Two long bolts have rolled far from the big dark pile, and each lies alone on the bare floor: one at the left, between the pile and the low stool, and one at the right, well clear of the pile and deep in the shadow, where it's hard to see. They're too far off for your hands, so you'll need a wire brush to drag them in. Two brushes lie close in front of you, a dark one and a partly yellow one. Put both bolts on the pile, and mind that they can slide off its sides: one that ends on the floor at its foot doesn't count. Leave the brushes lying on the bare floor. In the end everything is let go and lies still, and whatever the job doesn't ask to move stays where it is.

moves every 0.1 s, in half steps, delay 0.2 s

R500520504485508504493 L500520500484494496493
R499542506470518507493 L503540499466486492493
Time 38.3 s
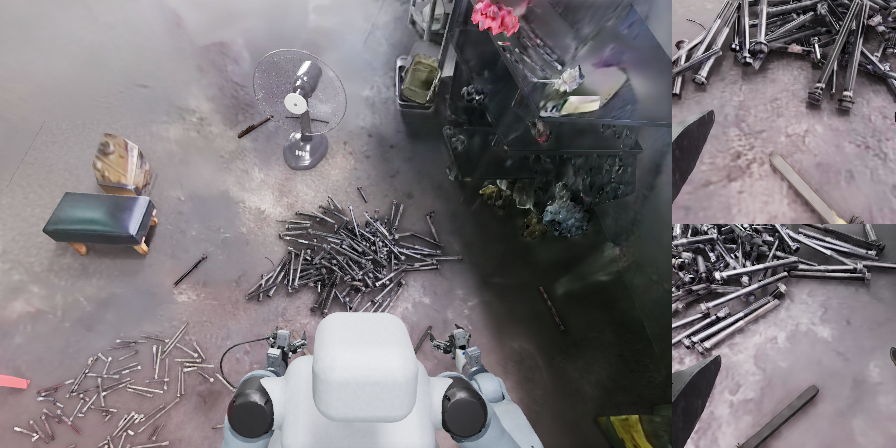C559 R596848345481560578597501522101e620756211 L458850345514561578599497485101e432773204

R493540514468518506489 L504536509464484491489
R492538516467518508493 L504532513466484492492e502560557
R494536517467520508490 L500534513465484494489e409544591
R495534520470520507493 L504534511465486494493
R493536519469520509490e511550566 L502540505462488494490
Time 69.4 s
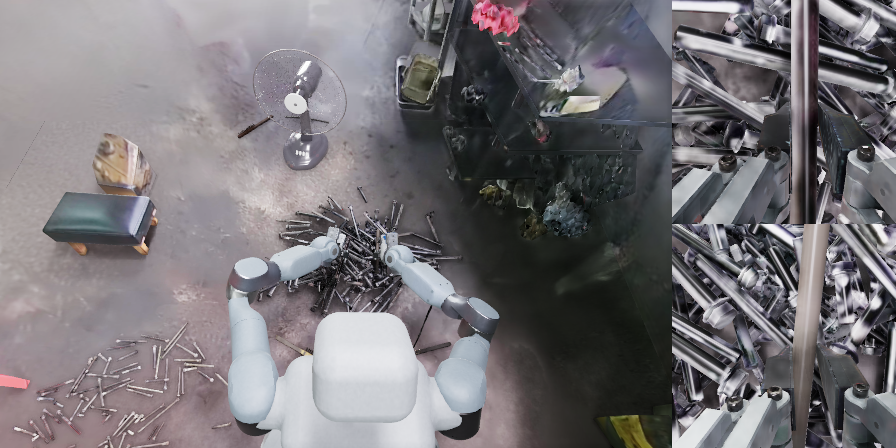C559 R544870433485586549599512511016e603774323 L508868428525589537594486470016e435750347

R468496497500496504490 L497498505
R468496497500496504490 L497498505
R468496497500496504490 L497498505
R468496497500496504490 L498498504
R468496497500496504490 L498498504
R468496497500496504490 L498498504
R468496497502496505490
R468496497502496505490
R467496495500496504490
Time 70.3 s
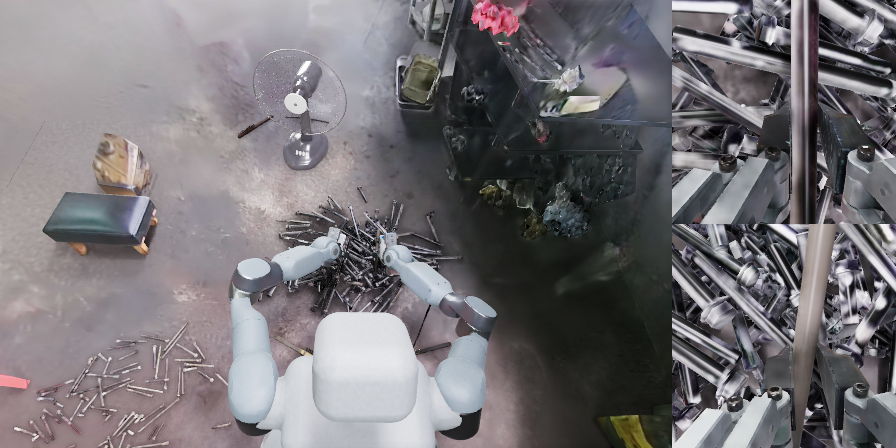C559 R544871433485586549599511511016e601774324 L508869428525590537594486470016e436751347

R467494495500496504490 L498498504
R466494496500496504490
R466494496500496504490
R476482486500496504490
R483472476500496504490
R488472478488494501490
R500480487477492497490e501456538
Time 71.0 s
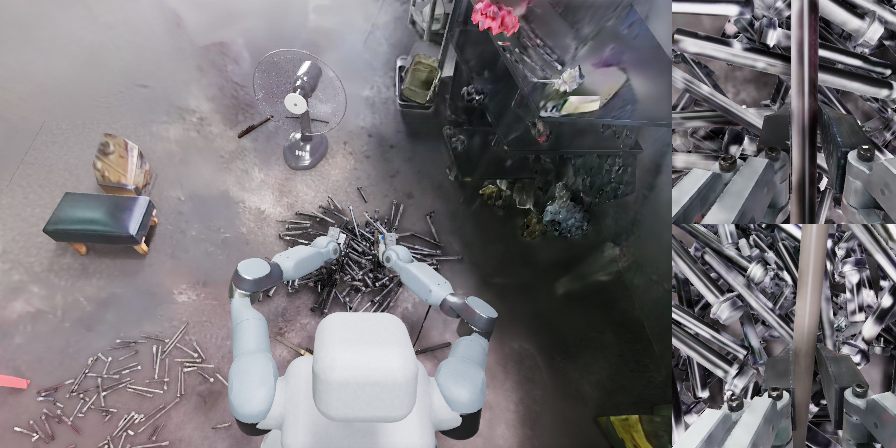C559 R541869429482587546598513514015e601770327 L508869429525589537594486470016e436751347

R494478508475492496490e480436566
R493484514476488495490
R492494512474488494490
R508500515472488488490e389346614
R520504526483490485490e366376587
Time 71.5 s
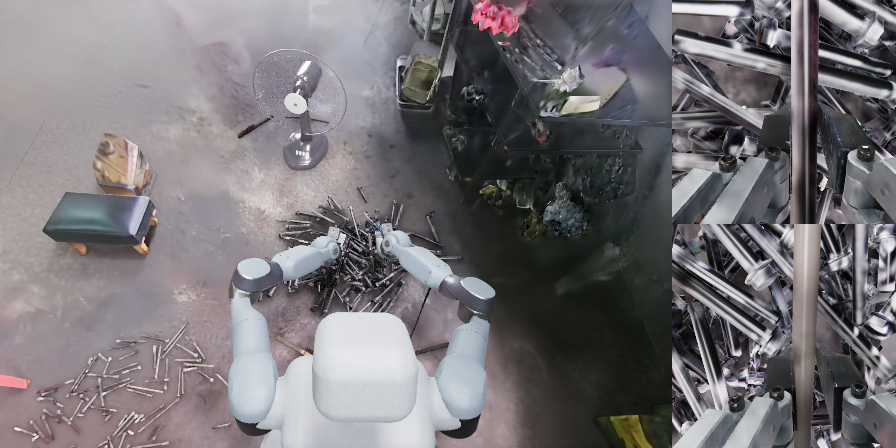C559 R536867426478595522597518518015e595757338 L508869429525589537594486470016e436751347

R531510531489492486490e347414559
R537508537498496486490e391460530
R537506534504496488490e439492510
R521502520504498493490
R508502506
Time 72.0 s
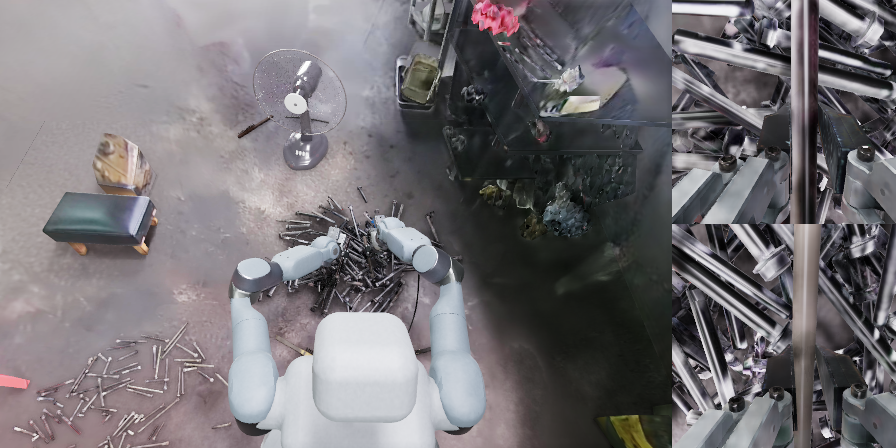C559 R537870429483598511597514522015e572739352 L508869429525589537594486470016e436751347

R496502500
R496500500
hold
hold
hold
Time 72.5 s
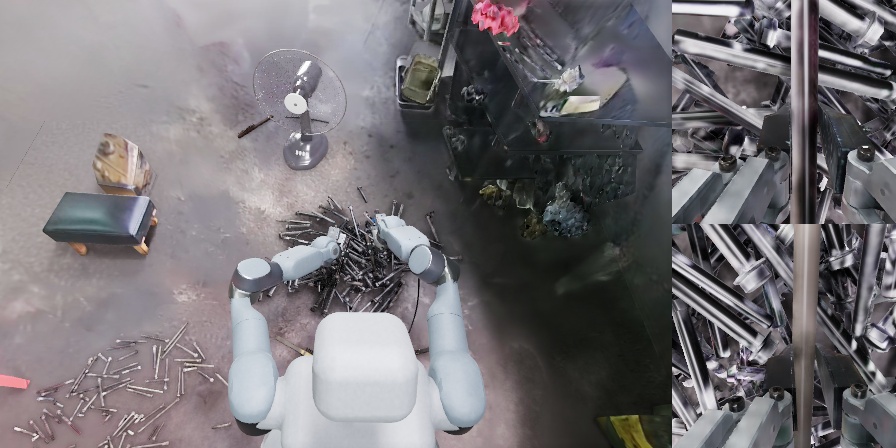C559 R538870429484598511597513522015e570739352 L508869429525589537594486470016e436751347

hold
R499504502 L500506500
R499510502 L500512500
R500512500 L501514498
R498514499 L503514495
R498514499 L502514496
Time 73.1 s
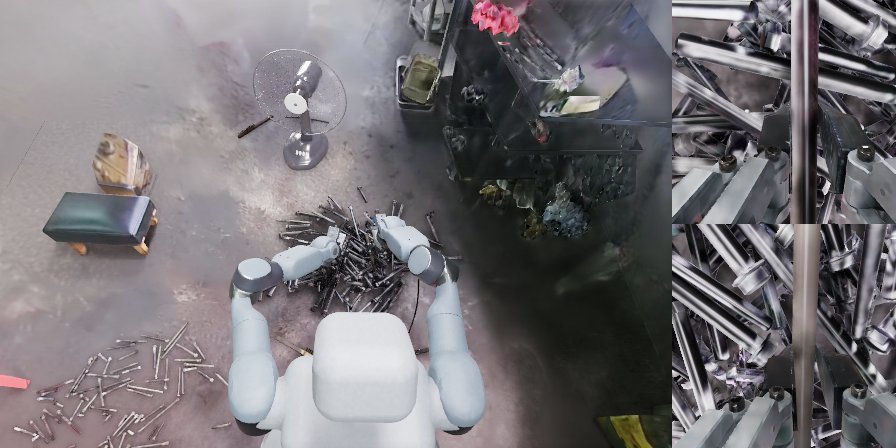C559 R538872430484598512597513522015e570740352 L508870429525589538594486470016e437751347

R498512499 L502514496
R500510500 L500514496
R500510500 L498514495
R500510500 L496516496
R498510499 L496516496
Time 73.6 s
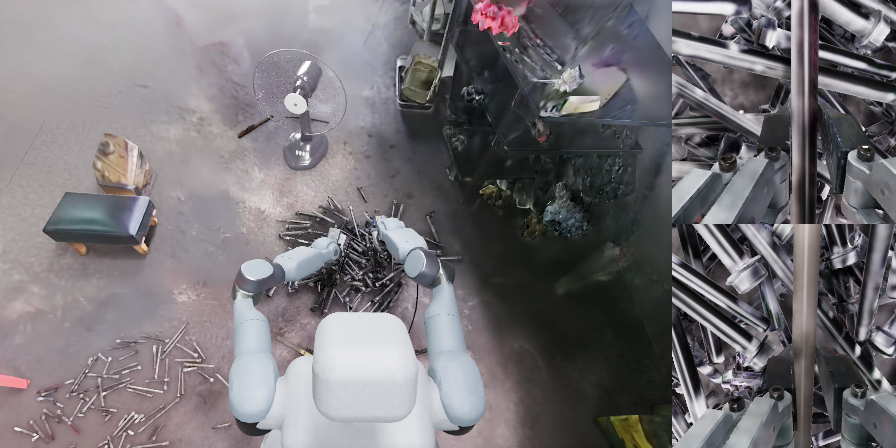C559 R538874430484598512597513522015e567743352 L509871430525589538594486470016e438753347

R500500500 L500500500500500500490
R500500500 L500500500
hold
hold
hold
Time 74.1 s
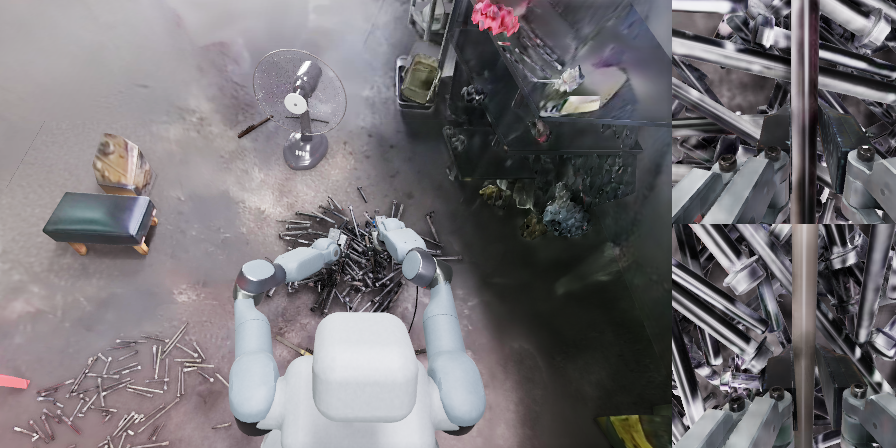C559 R538875430484598512597513522015e566743351 L509872430526589538594486470016e439753347

L498506499
L498510499
L498512499
L497512496
L497512496
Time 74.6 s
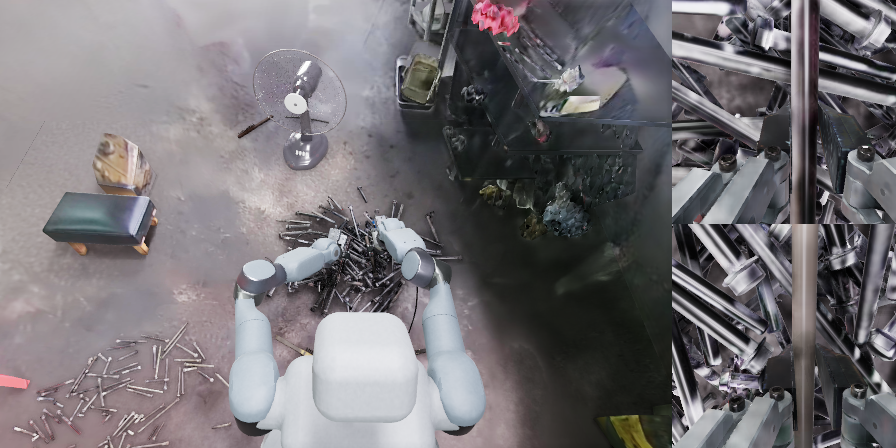C559 R538875430484598512597513522015e566743351 L510873430526589538594485470016e439754347

L500500500
L500500500
hold
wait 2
R500500500500500500516 L498502499500500500514
R500500500500500500516 L498500499500500500514
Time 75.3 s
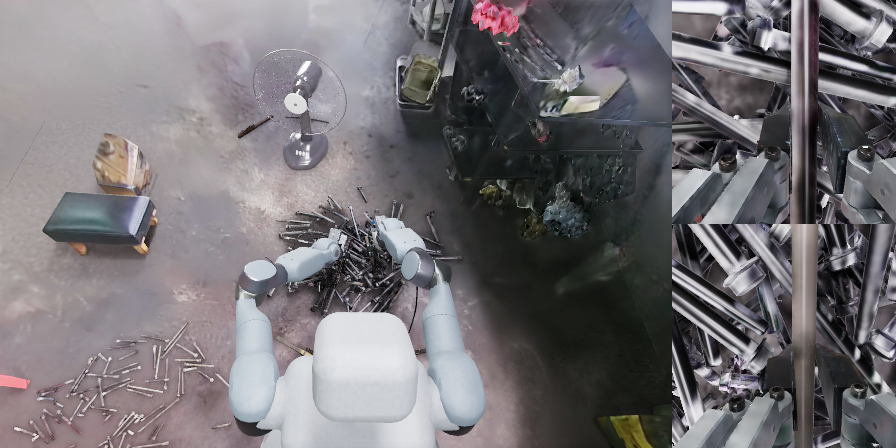C559 R538875430484598512597513522015e566743351 L510873430526589538594486470016e440754347

R500500500500500500513 L500500500500500500512
L501502498500500500505
hold
hold
L500502496
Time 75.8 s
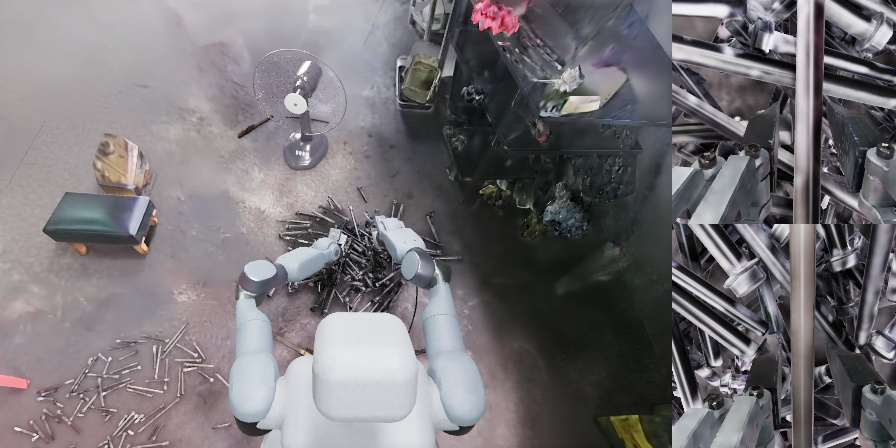C559 R538874430484598512597513522029e567740352 L510873431526589538594486470029e438752347

R504462496 L493464487
R508424493 L488426480
R526400488502500501514 L478404473501502498514
R536402478499500502514e593402498 L473406460499504497514
R555418458497500501526e607416484 L455418448499504497526
R554422455500502504519 L443424444501502498520
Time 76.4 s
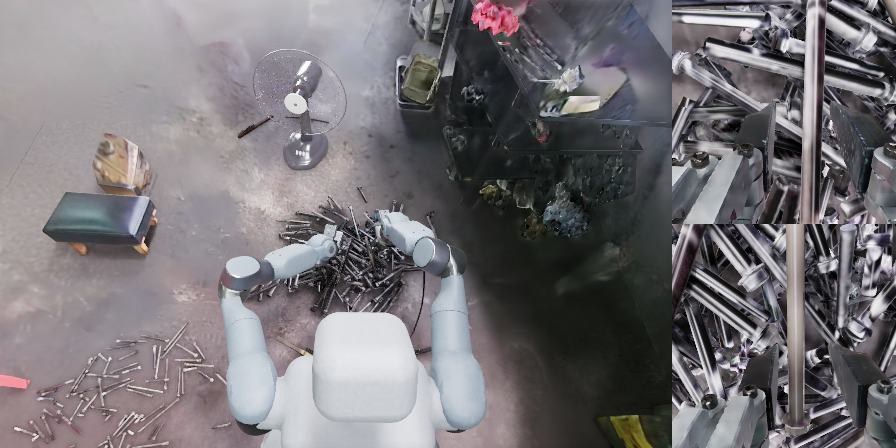C559 R544858428486598512597511522040e575725353 L502857426525589538595486471040e426745345

R530454468499500502512 L468458461499502497513
R506484488 L502484483
R496502494 L512498490
L504500496
L504500496
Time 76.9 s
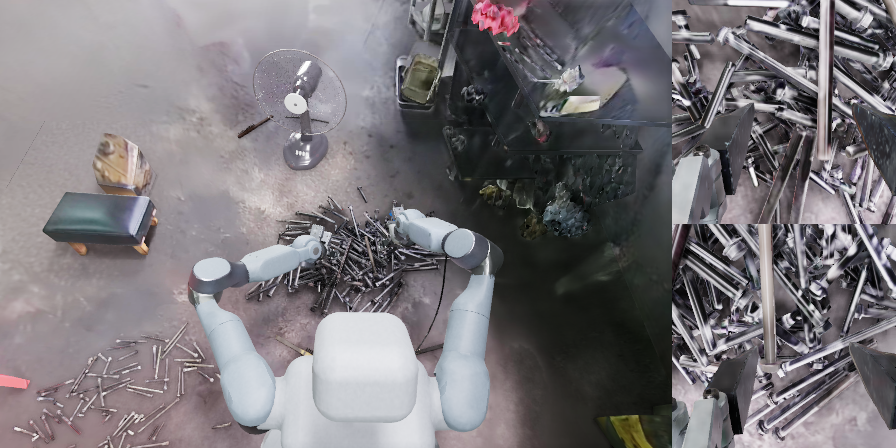C559 R551848423484598512597513521059e589713350 L495848419526589538594485470059e413737341

L504500496
L504500497
L504500497
L504500497
L504500496
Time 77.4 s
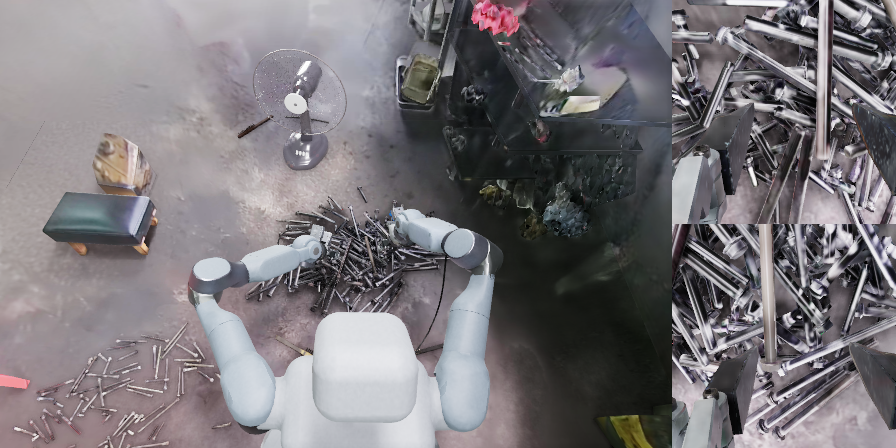C559 R551848422484598512597513521059e589713350 L495848419526589538594485470059e413737341

L504500496
L502500496
hold
hold
L504500497
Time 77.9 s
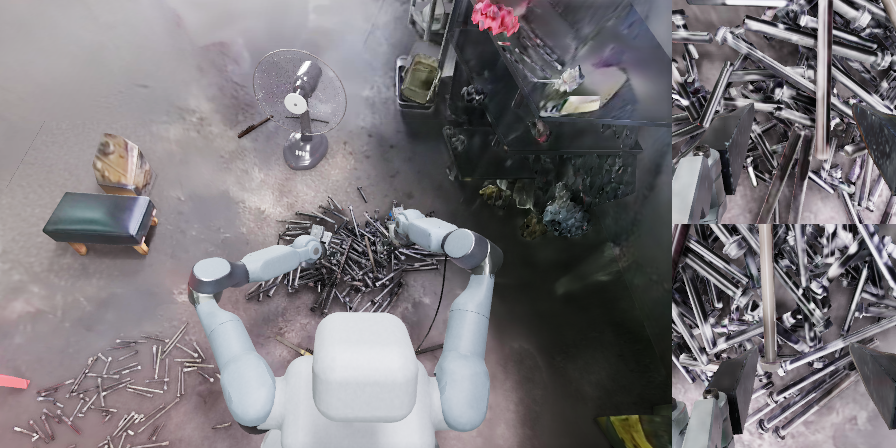C559 R551848422484598512597513521059e589713351 L495848419526589538594485470059e413737341

L504500497
hold
hold
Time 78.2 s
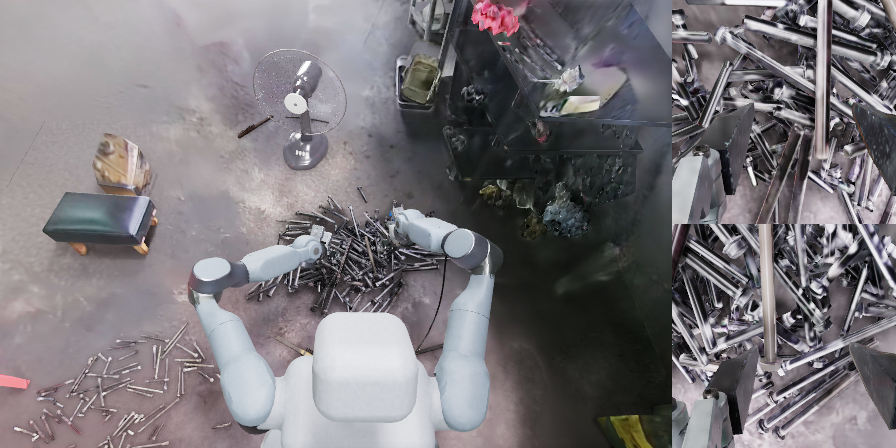C559 R551848422484598512597513521059e589713351 L495848419526589538594485470059e413737341

done
